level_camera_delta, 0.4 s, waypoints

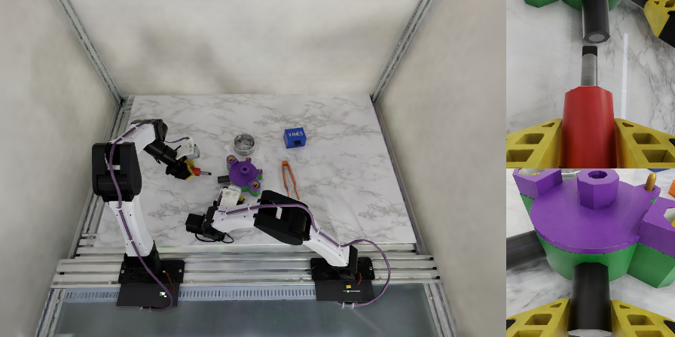R -54 917 421, 27 43 86, 96 0 -29, 26. L -212 882 502, 65 75 -15, 9 -28 -96, 30. Camera 943, 1 86 51, 100 -1 0

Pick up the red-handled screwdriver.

R503499497499507500474 L519459508473464512489
